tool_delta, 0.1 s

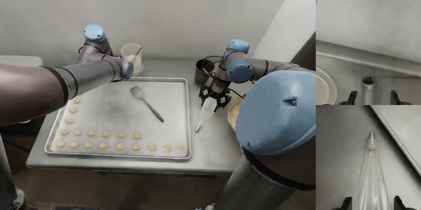R 245 708 427, -18 94 -30, -85 0 52, 61. L -266 689 678, -6 94 34, -98 0 -18, 50. Camera 752, -1 85 53, 100 1 0

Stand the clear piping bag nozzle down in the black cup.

R501500513500501500499 L500500500500500500501
